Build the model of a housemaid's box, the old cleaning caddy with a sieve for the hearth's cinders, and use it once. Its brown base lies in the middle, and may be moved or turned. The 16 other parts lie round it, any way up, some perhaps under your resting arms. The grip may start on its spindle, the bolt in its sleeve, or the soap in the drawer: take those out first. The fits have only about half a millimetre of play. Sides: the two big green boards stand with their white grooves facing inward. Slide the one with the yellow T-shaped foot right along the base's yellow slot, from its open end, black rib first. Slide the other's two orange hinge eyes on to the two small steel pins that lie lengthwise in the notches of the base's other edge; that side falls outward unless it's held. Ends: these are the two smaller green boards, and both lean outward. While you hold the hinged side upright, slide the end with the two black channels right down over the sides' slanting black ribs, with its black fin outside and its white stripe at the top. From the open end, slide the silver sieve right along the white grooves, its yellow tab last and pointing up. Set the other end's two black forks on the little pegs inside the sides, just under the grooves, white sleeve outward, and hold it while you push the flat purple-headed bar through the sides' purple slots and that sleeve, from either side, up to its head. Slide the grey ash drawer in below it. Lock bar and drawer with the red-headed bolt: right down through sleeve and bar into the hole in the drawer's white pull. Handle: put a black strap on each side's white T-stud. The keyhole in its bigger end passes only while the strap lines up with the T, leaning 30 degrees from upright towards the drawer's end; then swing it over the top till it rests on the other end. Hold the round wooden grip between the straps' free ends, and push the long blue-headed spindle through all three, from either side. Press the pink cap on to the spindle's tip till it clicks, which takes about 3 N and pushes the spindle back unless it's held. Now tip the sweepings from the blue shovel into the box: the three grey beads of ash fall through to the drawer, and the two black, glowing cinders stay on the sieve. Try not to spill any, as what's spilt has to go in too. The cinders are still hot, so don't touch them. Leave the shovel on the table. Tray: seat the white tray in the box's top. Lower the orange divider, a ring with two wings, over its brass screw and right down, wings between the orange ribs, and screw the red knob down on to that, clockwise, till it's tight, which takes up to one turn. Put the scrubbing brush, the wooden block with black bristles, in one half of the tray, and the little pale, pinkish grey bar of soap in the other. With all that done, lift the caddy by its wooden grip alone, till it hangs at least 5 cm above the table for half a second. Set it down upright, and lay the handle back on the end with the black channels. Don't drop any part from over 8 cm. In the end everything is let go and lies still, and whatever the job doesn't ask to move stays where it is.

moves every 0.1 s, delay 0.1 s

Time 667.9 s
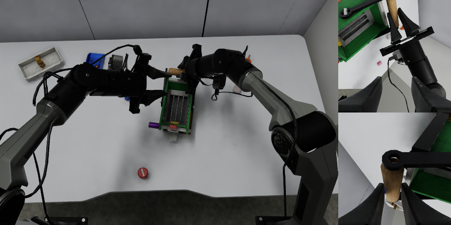C567 R508685364455580539484536408022 L499651335575556534524429566042

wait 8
L493512505504501507500
L487525511508503513500
L488524510508503512500
L485530512508504515500
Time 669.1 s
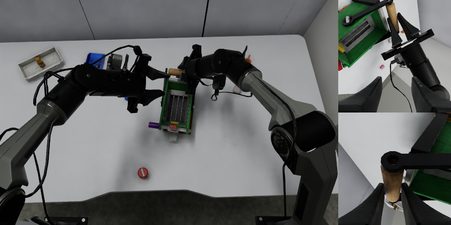C567 R508685363455580539484536408022 L497654336572559535530427562042

L482534513509504517500
L478538515511506520500
L476540516512507521500
L476538515512509522500
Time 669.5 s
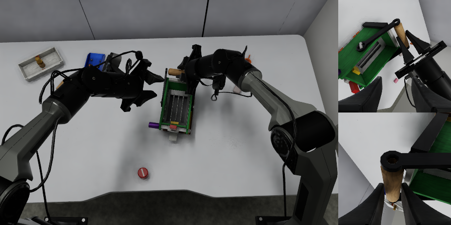C567 R508685363455580539484536408022 L491665340562569538548429551042

L476536514512510522500
L476534513512510521500
L476534513511511521500
L477532512511512520500
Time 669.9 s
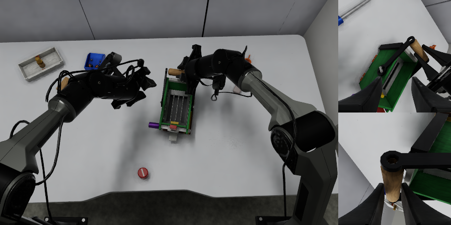C567 R508685363455580539484536408022 L485674344551576540566435538042

L477531512510512520500
L478529511510513520500
L478528511510513520500
L479527510509514520500
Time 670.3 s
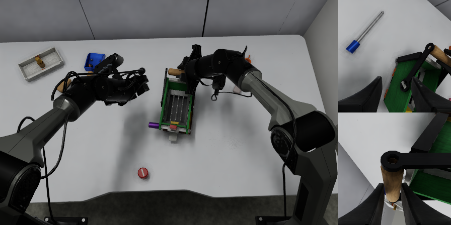C567 R508685363455580539484536408022 L478682347541581542582447521042

L479526509509515519500
L480525508509516519500
L481524508508516519500
L482523508508517518500
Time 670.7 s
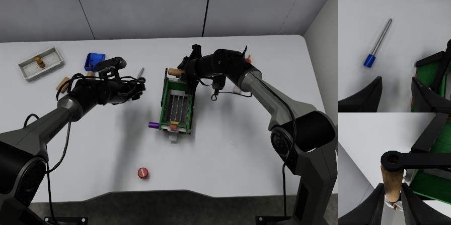C567 R508685363455580539484536408022 L472690349531584544593464502042

L484522507507517517500
L488517505505512512500
L490515504505511511500
L491514504504511511500
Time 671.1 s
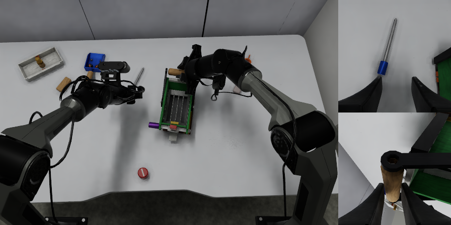C567 R508685363455580539484536408022 L468695351525586545597480485042

L491514504504511510500
L493511503503508508500
L494510502503507507500
L494510502502507507500
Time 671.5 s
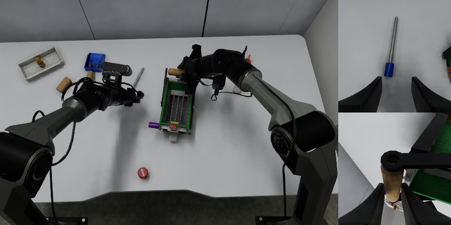C567 R508685363455580539484536408022 L465698352522586546596490474042

L494511502502508507500
L494512502502509507500
L495511502502508506500
L496508501502505504500
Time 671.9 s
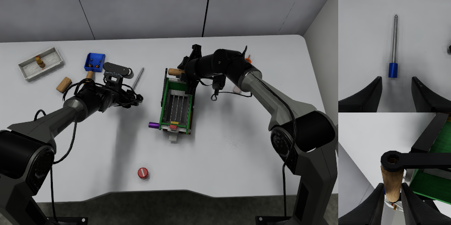C567 R508685363455580539484536408022 L464700352520586546594497466042

L498505500501502503500
L498504500
L499504500
L499504500
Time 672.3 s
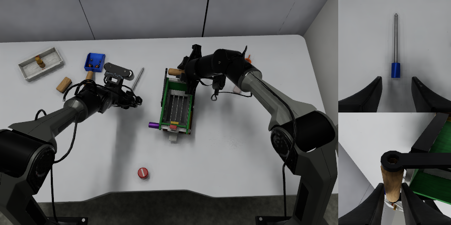C567 R508685363455580539484536408022 L463701352519586547593500463042

L499504500
L500504500
L500504500
L500504500
L500504500
L499504500
L499503500
L500503500
L501512504
L502519507
L503521509
